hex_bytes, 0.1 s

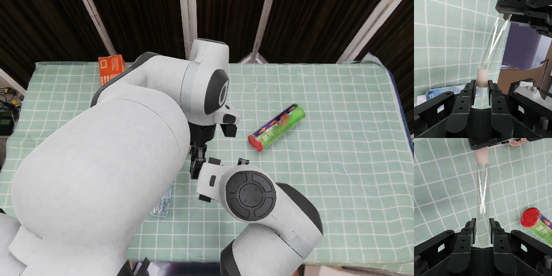R 88 676 139, 7 97 25, 25 -25 93, 19. L -22 675 177, -12 77 -62, 13 -61 -78, 18. Camera 835, 2 93 37, 100 -2 0

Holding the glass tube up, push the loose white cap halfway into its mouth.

800800800800800800FEC81A7EE7FD8027FF8ACFFA
